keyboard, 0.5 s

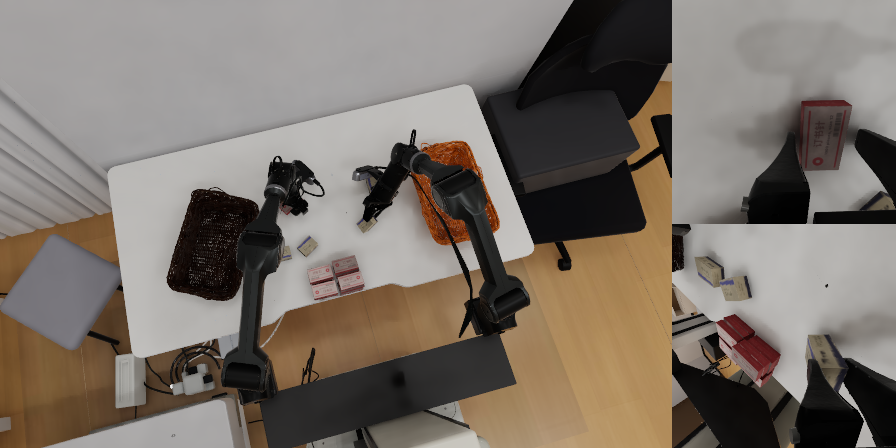R 100 1371 449, -39 76 -51, 63 63 45, 25. L -135 1413 498, 0 100 -4, 70 -3 -71, 62. Camera 1428, 0 96 29, 100 0 0

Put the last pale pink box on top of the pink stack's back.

R> f1 x25 L> x1
